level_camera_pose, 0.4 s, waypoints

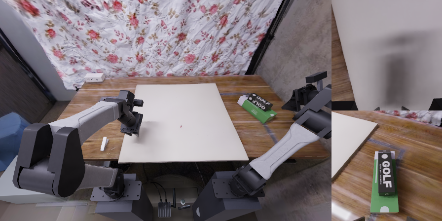R 611 483 484, -33 62 71, 91 0 42, 67. L -169 568 377, 11 93 34, 98 -4 -19, 36. Camera 634, -1 72 69, 100 2 0
R653621371467562571591500542067 L458642344511593534598496481036

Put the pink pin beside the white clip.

R653621371467562571591500542068 L495640357511591539599494486036
